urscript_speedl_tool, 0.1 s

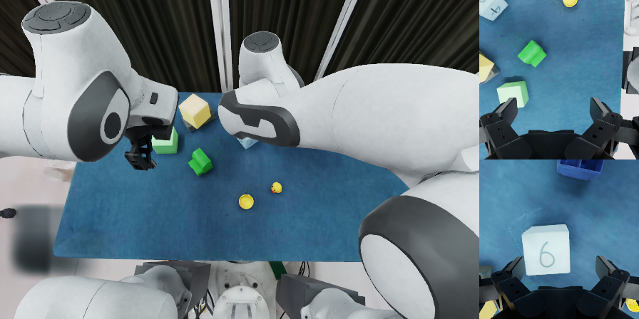R 38 707 389, 0 100 -1, 56 -1 -83, 85. L -193 525 235, 1 100 -2, -10 -2 -99, 85. Camera 826, -1 93 36, 100 1 0

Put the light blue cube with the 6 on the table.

speedl(in_tool([-0.003, -0.021, 0.024, -0.07, 0.01, -0.06]), a=5) # right
rq_move(0) # right
speedl(in_tool([0.000, 0.000, 0.000, 0.00, 0.00, 0.00]), a=5) # left
rq_move(0) # left
